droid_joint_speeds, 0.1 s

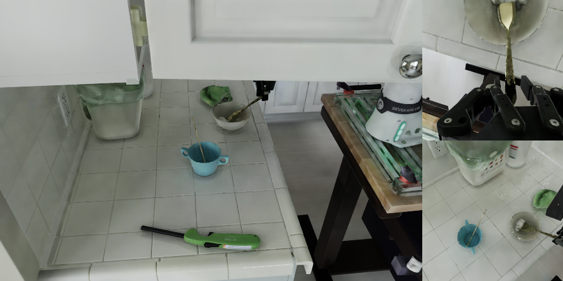R joints 26 1 -47 -148 18 144 131, 408 -133 94, 1 17 -99, 23 -96 -16, 38. Camera 695 904 740, -8 -78 -62, -99 11 0

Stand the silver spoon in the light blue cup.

[0.01, 0.01, -0.01, 0.01, 0.02, 0.00, -0.01, 0.57]
